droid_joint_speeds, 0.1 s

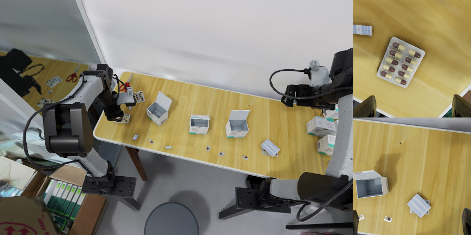R joints -12 77 99 -84 -7 -11, 276 -349 310, 46 2 -89, 1 -100 -2, 98. L joints 6 92 67 -61 6 70, 292 324 93, 7 -10 -99, -90 -44 -2, 70. Camera -156 41 862, 51 2 -86, 9 -100 2

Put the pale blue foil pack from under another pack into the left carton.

[0.00, 0.00, 0.00, 0.00, 0.00, 0.00, 0.00, -0.04, 0.42, -0.05, 0.27, 0.06, 0.71, 0.29]
